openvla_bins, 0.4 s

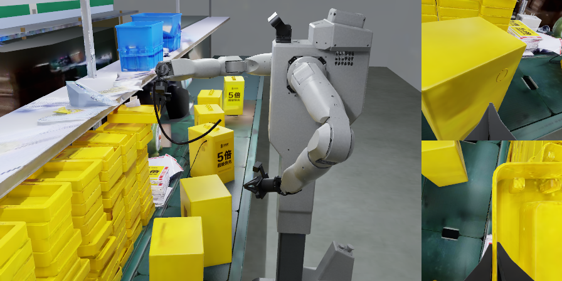R -249 -141 2091, -4 99 -17, -100 -5 -5, 4. L 150 195 1809, -80 11 59, 49 -46 74, 0. Base. Camera 1153, 0 -94 -34

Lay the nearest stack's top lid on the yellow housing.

163 130 115 128 116 124 0 128 128 128 128 128 128 0 128 128 128
